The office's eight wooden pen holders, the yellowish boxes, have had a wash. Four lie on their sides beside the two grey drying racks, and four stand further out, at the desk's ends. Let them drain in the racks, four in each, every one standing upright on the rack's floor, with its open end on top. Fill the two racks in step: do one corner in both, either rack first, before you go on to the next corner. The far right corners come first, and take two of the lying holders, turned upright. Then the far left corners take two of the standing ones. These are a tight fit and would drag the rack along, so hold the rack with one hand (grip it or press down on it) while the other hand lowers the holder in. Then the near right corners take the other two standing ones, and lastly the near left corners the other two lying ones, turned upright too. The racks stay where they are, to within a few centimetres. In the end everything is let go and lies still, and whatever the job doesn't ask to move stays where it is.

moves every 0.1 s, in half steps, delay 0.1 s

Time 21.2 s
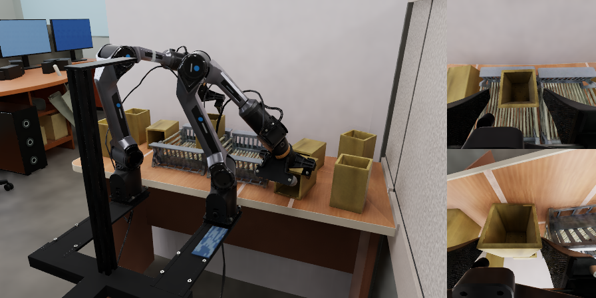C521 R553610491536573558416497554100 L481580563522580556593500463099

R497504499 L430458520498500501460
R499504498 L427466522498500501460
L419472525498500501460
L447474518499502498473
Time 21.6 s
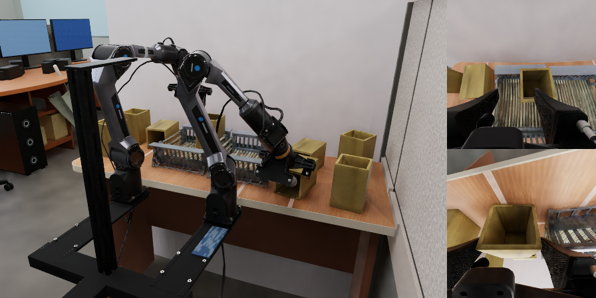C521 R553610491535573558416497554100 L469577566520583552593500464059

R500500500500500500460 L447478518501502497486
R500500500500500500460 L439480519501500497500
R500500500500500500460 L421482524500500500500
R500500500500500500460 L442482517
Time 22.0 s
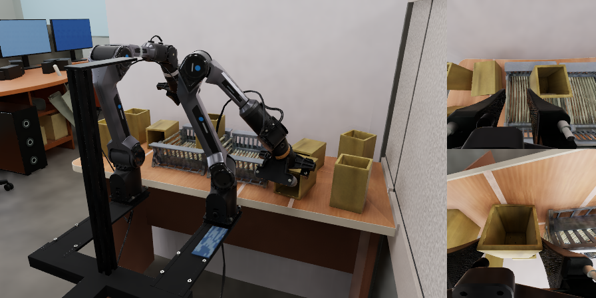C521 R553610491535573558416498554091 L456577569520585548593499463039

R500500500500500500460 L443484515
L436484518504500498500
L420486522502500499500
L441488515
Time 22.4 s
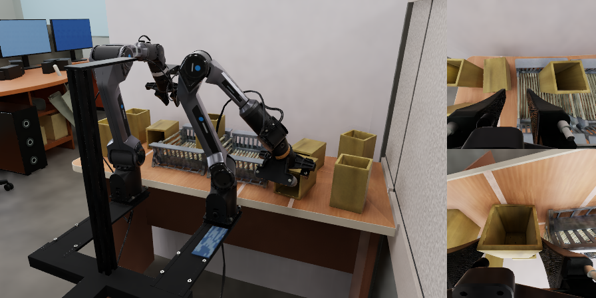C521 R553610491535573558416498554091 L447577570519586547593499463039

L443490515502502499500
L434492519502502499500
L420496522501502502500
L440492518
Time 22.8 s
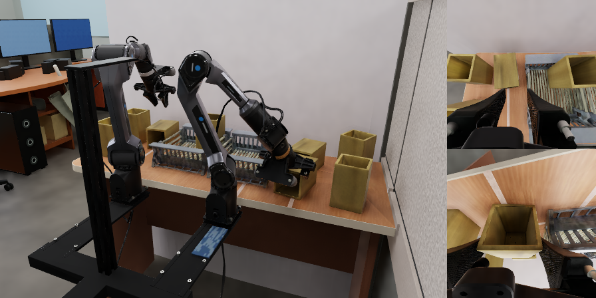C521 R553610491535573558416498554091 L436579572519587544593499462039

R500490500 L442492517
R500478500 L433494517502500499500
R500468500 L419498518
R503470503 L440496516
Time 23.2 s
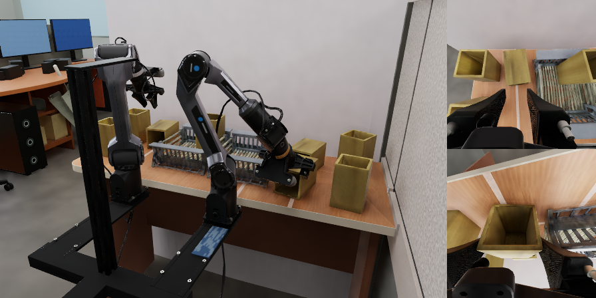C521 R552610490535574558416497554091 L425580573519588543592498462039

R506454504 L439496514503502501500
R509440505501498493490 L431496516
R509428505503498492490 L418498516503502501500
R506442504502498495490 L439496514
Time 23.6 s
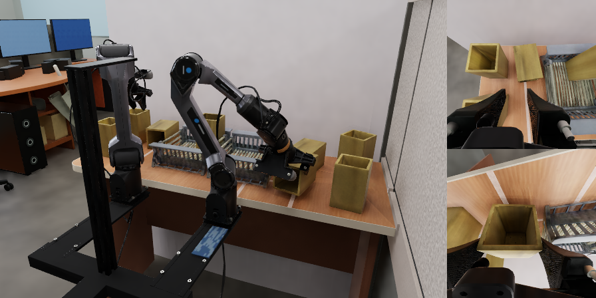C521 R552605490534574557416496555091 L414582574520589542592498461039

R509442501499492492490 L438496513
R514436497497486486490 L431498511504502500500
R517426493494482481490 L417502513504504500500
R513440495495486483490 L437498511
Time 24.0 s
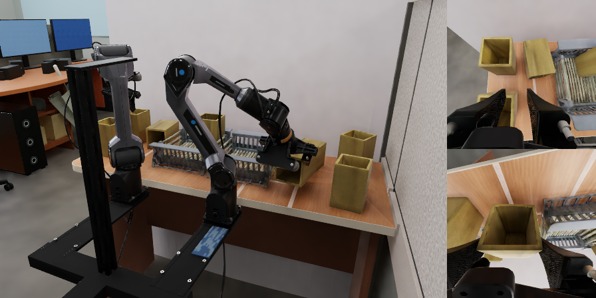C521 R553598490533574559414498551091 L403585575520589541591498460039

R512452497495486483490 L439498510
R512462497495486483490 L438498508
R514462498495484483490 L437498509504502498500
R514464498495486483490 L443498508
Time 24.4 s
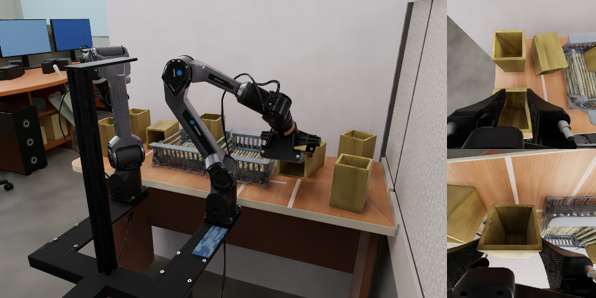C521 R554593490533573560411504544091 L393587576521589541591497458039

R510470498497490486490 L464494508
R510476498496494491490 L470492506
R508478499497494493490 L470492506
R510478498498496490490 L471492508
